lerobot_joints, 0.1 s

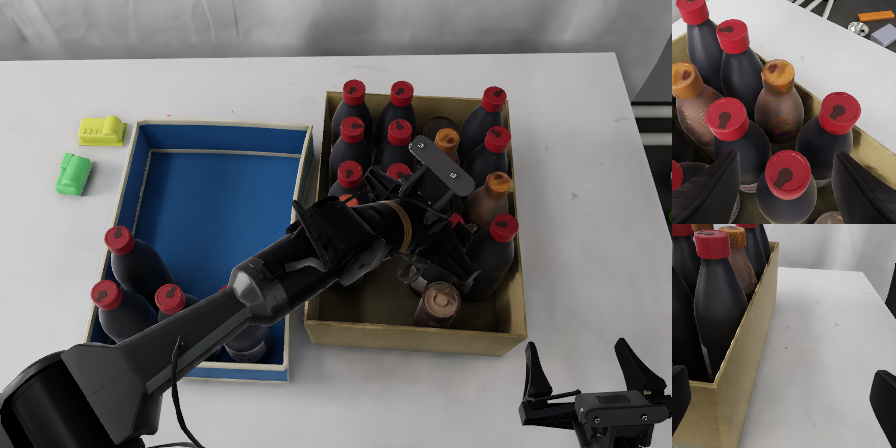R joints 4 2 1 -5 19 4, 180 -294 166, 97 2 -26, 2 -100 2, 100. L joints -51 110 -96 -4 31 2, 331 -146 237, 46 -61 -65, -80 -60 0, 53. Camera -3 0 865, 46 -2 -89, -2 -100 1
{"right_j1.pos": 3.9, "right_j2.pos": 1.7, "right_j3.pos": 0.7, "right_j4.pos": -5.3, "right_j5.pos": 19.3, "right_j6.pos": 4.4, "right_grip.pos": 100, "left_j1.pos": -50.9, "left_j2.pos": 109.5, "left_j3.pos": -95.8, "left_j4.pos": -4.1, "left_j5.pos": 31.4, "left_j6.pos": 2.5, "left_grip.pos": 53}

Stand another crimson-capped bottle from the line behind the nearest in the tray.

{"right_j1.pos": 3.9, "right_j2.pos": 1.7, "right_j3.pos": 0.7, "right_j4.pos": -5.3, "right_j5.pos": 19.3, "right_j6.pos": 4.4, "right_grip.pos": 100, "left_j1.pos": -51.0, "left_j2.pos": 110.2, "left_j3.pos": -95.6, "left_j4.pos": -4.3, "left_j5.pos": 33.2, "left_j6.pos": 3.1, "left_grip.pos": 54}
